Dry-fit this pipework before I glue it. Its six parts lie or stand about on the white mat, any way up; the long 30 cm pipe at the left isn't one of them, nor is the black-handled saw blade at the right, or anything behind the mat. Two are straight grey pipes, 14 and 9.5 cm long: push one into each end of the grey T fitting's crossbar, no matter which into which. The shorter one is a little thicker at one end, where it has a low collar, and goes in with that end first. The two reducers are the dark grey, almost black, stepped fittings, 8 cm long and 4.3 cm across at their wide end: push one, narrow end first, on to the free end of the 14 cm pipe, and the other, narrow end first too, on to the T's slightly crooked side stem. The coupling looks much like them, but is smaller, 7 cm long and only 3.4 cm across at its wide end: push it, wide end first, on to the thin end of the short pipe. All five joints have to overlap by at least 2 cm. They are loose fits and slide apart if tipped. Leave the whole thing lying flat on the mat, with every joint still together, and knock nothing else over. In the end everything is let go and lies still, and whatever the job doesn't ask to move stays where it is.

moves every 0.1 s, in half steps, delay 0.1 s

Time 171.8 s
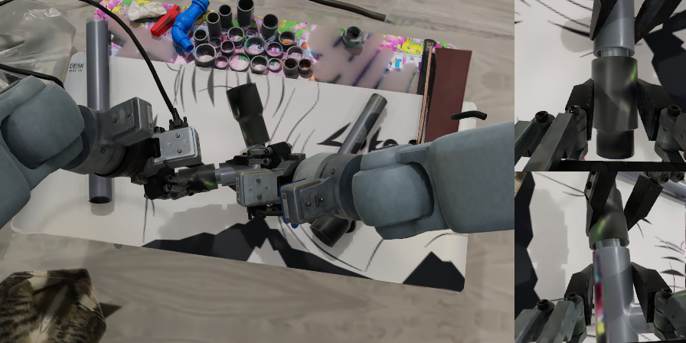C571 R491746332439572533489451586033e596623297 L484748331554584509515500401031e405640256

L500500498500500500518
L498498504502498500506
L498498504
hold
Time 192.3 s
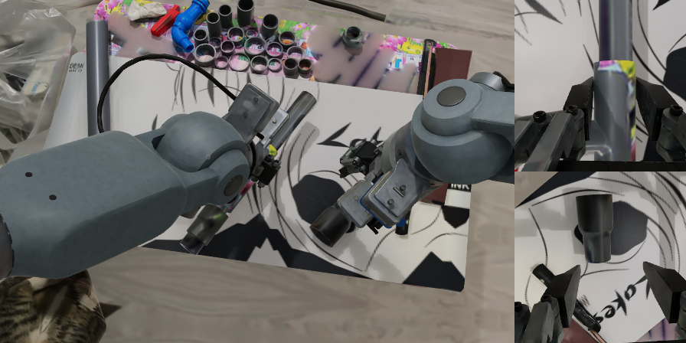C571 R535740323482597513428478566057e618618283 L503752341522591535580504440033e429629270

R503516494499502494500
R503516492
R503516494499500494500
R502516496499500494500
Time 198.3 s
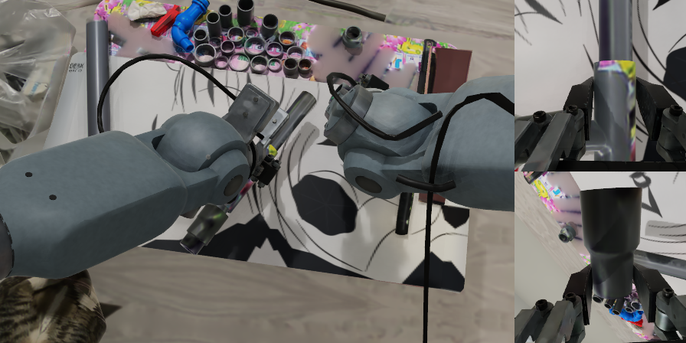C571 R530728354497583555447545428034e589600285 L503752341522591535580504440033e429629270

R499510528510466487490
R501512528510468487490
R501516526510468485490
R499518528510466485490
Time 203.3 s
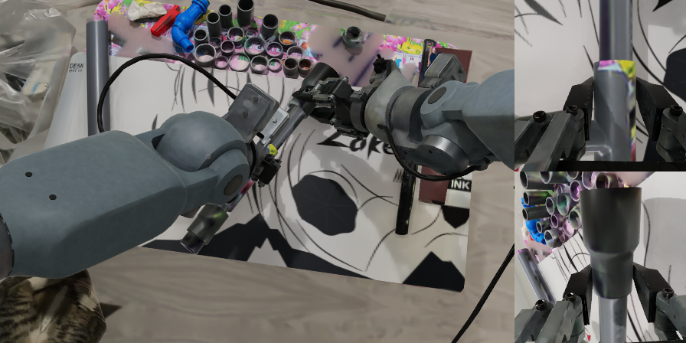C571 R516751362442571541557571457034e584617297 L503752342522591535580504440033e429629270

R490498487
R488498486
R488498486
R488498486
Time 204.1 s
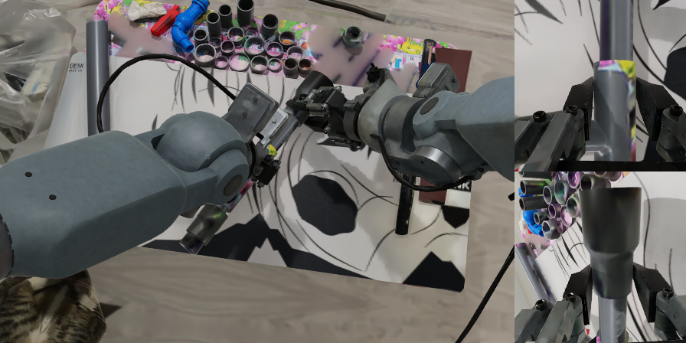C571 R514751358442571541556571457034e583617297 L503752341522591535580504440033e429629270

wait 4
R500500500500500500520
R500500500500500500520
R500500500500500500518
R500500500500500500506
hold
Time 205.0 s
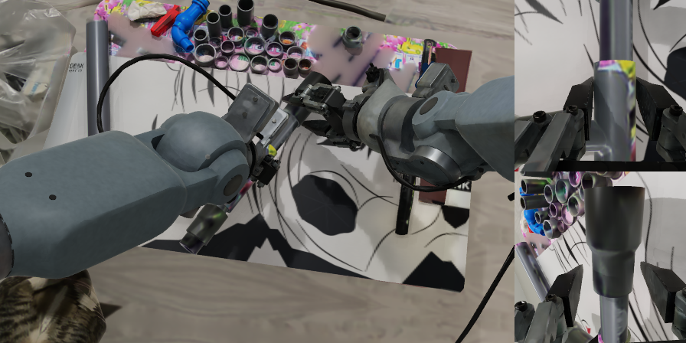C571 R514751358442571541556571457053e584616297 L503752341522591535580504440033e429629270

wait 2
R516482486500498500500 L502500498500502500490
R529464473500496502500 L502500498500504500490
R535460462497484510500 L502496498500516496490
R530468455492474517500 L500492498501526494490
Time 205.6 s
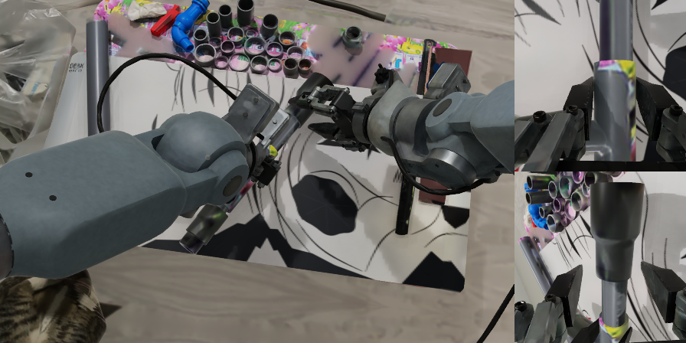C571 R516746354439570538557572460053e586613294 L504752341523591534577504437033e429629270

R533456474495486511500e513470477 L494492503500526496490e501484494
R531440496e490446469 L497494508500524498490e510484499
R518444498 L497496508502518500490
R518458504503512490500 L499506510502518500490
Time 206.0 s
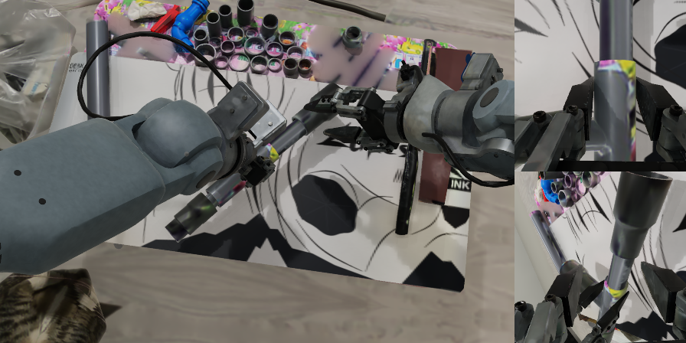C571 R521737349432566530556574463053e590606289 L504751341532590529565502424033e428627269

R515464508506522487500 L501514506502522500490
R505464505505518489500 L499516508502518500490
R504482498501508492500e486474480 L500520504502516500490
R502490498 L502520504502514500490
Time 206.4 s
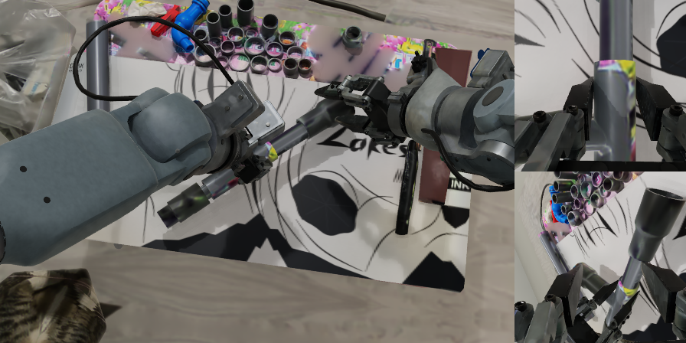C571 R524730351441570540556571458053e587597283 L504754342535590526554503416033e429629270

R502494500502502498500 L500520502500510500490
R502496500 L500518500500508500490e492524503
L500510502e488522501
L504508500
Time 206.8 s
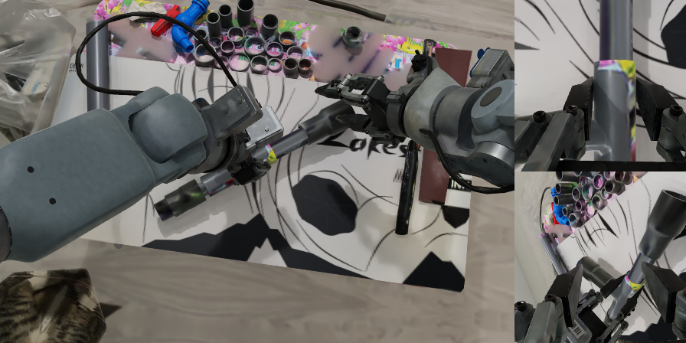C571 R524729351442571541557571458053e587596282 L504758342537590524548504413033e429632272

L504508500
Re512504499 L502508500
Re514504500 L502506500
L502506502
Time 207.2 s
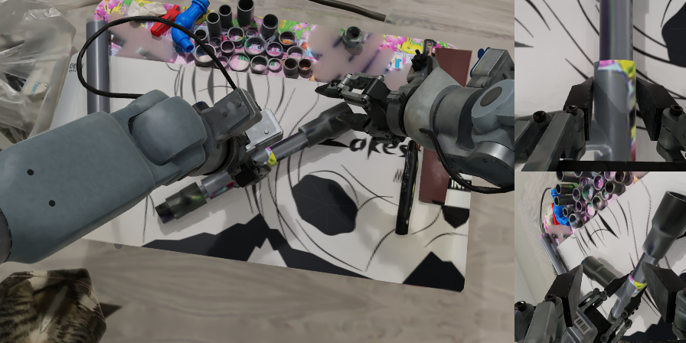C571 R524729351442571541557571458053e587596282 L504759342537590524549503413033e429634272

L502506500e492514499
Le492512499
hold
hold
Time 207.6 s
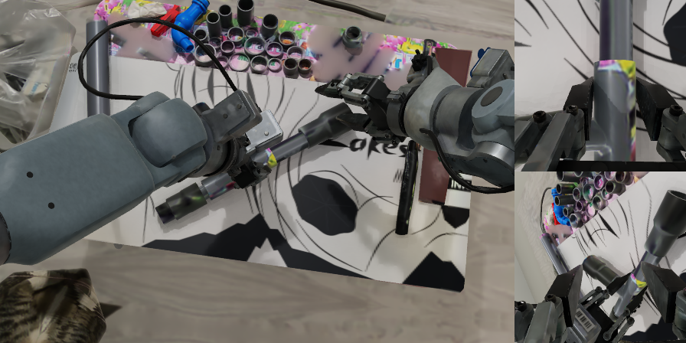C571 R524729351442571541557571458053e588596282 L504760342537590524548503413033e428636272

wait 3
L500498500500502500520
L500498500500502500520
L500498502500500500518
L500502500500500500506
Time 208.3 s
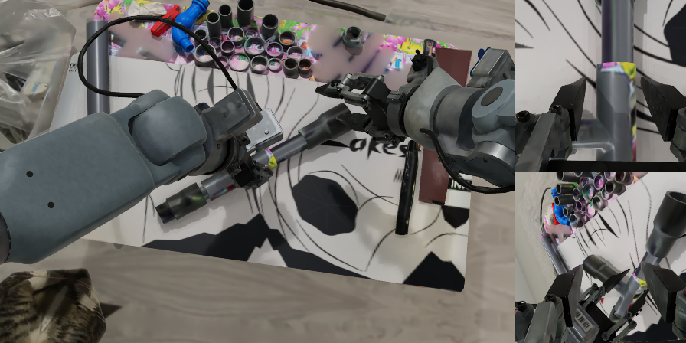C571 R524729351442571541557571458053e588596282 L504760342537590524548504412049e428635272

L500502498
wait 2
L493476493
L483450488
L475418489500502502500
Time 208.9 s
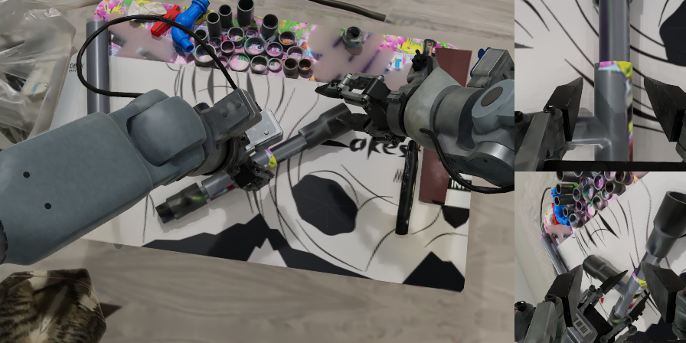C571 R524729351442571541557571458053e588596282 L503757342537590524548503412052e427633270

L478404485500504502500
L481392490
L483390490502502502500
L483400490502500500500e493428455
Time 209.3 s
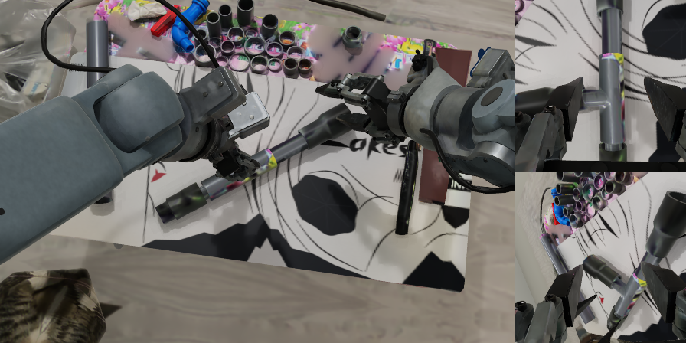C571 R524729351442571541557571458053e588596282 L498736339536590523546504411052e422620262

L481412488500496496500e490436452
L479456491
L488488497
L497504494
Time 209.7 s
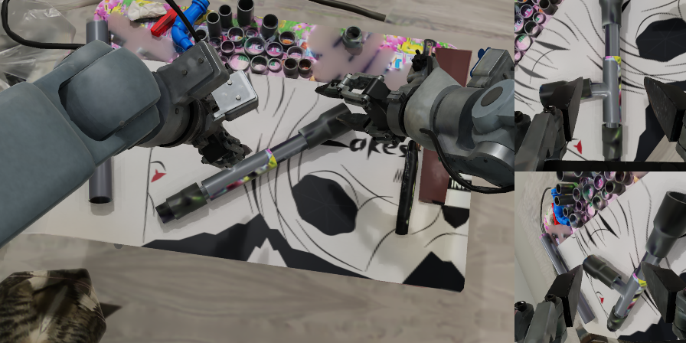C571 R524729351442571541557571458053e588596282 L496724338538589524548504412052e421611256

L498502496
L498502498
hold
hold
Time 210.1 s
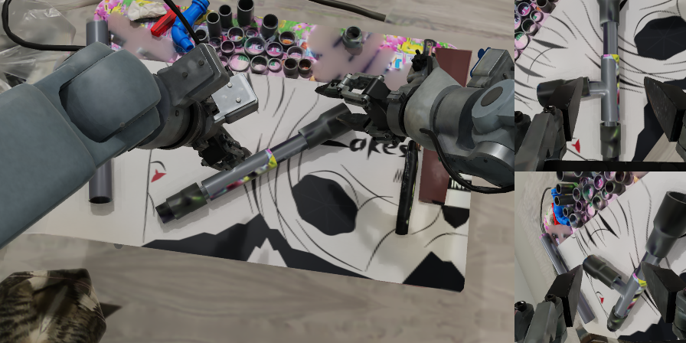C571 R524729351442571541557571458053e588596282 L496725337538590524547503412052e421611256

hold
hold
hold
hold
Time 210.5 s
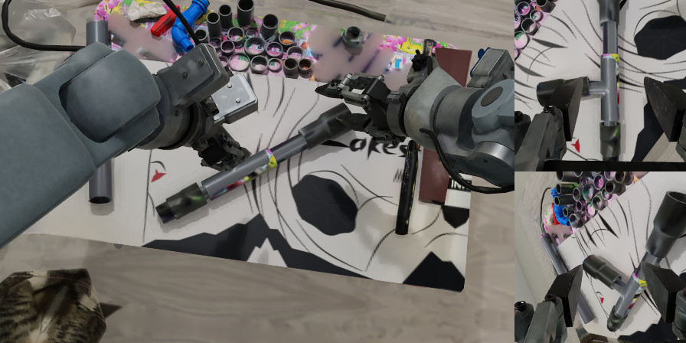C571 R524729351442571541557571458053e588596282 L496725337538590524547503412052e421611256

hold
hold
hold
hold
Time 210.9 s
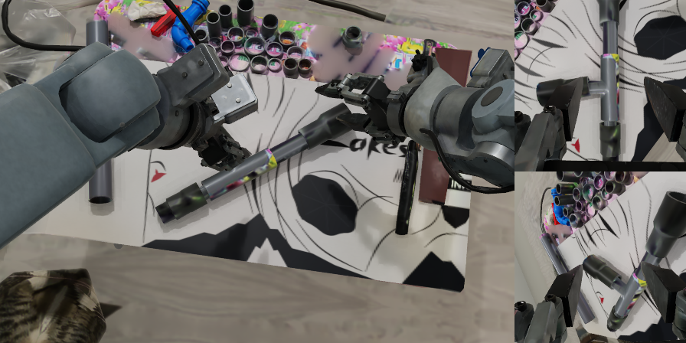C571 R524729351442571541557571458053e588596282 L496725337538590524547503412052e421611256

hold
hold
hold
hold
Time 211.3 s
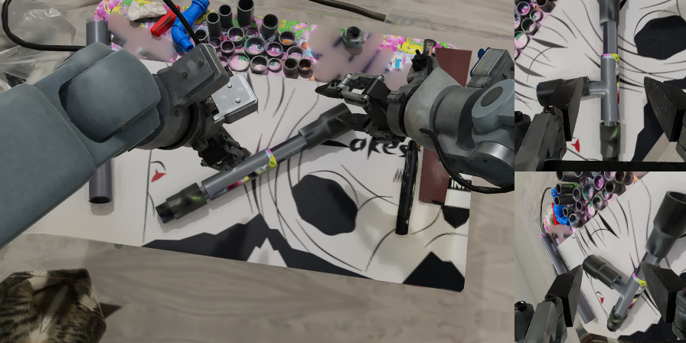C571 R524729351442571541557571458053e588596282 L496725337538590524547503412052e421611256

done
